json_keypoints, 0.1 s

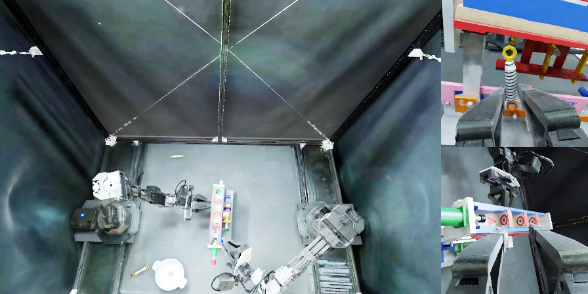R -116 -16 275, 69 62 -36, 56 -15 82, 22. L 57 38 133, -5 -100 -1, -99 5 13, 10. Camera -219 19 1244, 45 -2 -89, 1 -100 2
{"right": {"points": [-198.7, -91.3, 318.0, -127.4, -13.3, 257.3, -103.8, -19.6, 291.8]}, "left": {"points": [62.6, 157.7, 134.3, 41.7, 38.6, 135.0, 71.5, 37.2, 131.0]}}

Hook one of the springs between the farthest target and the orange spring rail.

{"right": {"points": [-198.8, -91.2, 317.8, -127.2, -13.4, 257.5, -103.9, -19.5, 291.4]}, "left": {"points": [61.8, 153.7, 136.1, 44.8, 34.5, 137.3, 64.6, 33.3, 134.9]}}
